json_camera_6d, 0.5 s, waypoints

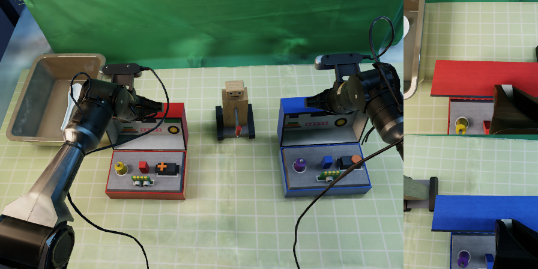R 290 -69 779, 5 5 100, 100 -6 -5, 12. L -149 -55 816, 10 5 99, 100 0 -10, 12. Camera 851, -8 -49 -87
{"right": {"position": [0.290, -0.069, 0.779], "rotation": [-0.059, -0.997, 0.052, 0.997, -0.061, -0.049], "gripper": 0.012}, "left": {"position": [-0.149, -0.055, 0.816], "rotation": [0.007, -0.999, 0.052, 0.995, 0.002, -0.096], "gripper": 0.012}}

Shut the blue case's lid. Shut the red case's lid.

{"right": {"position": [0.293, -0.004, 0.747], "rotation": [-0.061, -0.998, 0.032, 0.997, -0.063, -0.054], "gripper": 0.009}, "left": {"position": [-0.151, 0.010, 0.782], "rotation": [0.007, -1.000, 0.027, 0.995, 0.005, -0.096], "gripper": 0.009}}
